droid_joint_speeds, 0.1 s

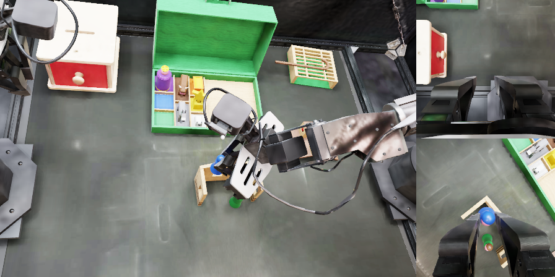R joints 9 15 4 -25 52 53, -4 31 136, 28 39 -88, 84 -54 2, 17. L joints 67 -50 45 -18 85 67, 106 352 206, 1 -37 -93, -100 0 -1, 25. Camera -260 191 700, 46 -21 -86, -10 -98 19

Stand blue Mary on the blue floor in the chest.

[-0.16, 0.05, -0.26, 0.00, 0.19, -0.07, 0.97, 0.00, 0.00, 0.00, 0.00, 0.00, 0.00, 0.55]
